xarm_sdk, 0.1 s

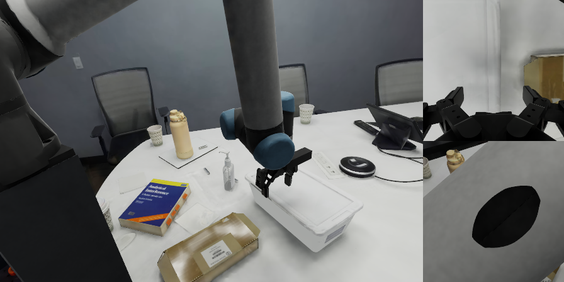R 490 -271 161, 0 0 -100, -88 47 0, 85. Camera -77 -452 645, 72 52 -46, 54 -84 -11
arm.set_servo_cartesian([490.0, -271.3, 160.8, 179.9, 0.0, -117.8])
arm.set_gripper_position(850)

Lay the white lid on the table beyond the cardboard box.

arm.set_servo_cartesian([488.6, -270.9, 151.9, 180.0, 0.0, -117.9])
